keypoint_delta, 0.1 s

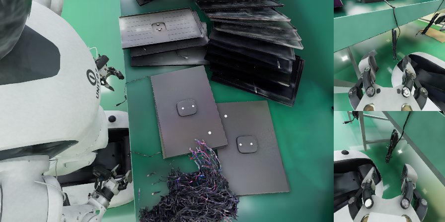R -184 974 76, 51 31 80, 85 -35 -40, 70. L -248 953 493, 83 17 -53, -54 0 -84, 70. Camera 867, 0 94 34, 100 0 0

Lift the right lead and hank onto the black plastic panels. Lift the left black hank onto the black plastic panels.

R509499521504499498496502501 L514511483503495504498496496
